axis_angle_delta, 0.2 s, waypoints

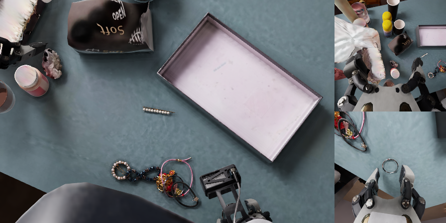R 202 -147 23, 15 16 -98, 70 -71 -1, 57. L 352 343 218, 79 -22 -57, -26 -97 2, 120. Camera 197 -3 1033, 14 6 -99, 40 -92 0

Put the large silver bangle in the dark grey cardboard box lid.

right position: -0.1 -0.2 -0.9; rotation: -0.73 -0.59 -0.34 0.7; gripper: 5.6
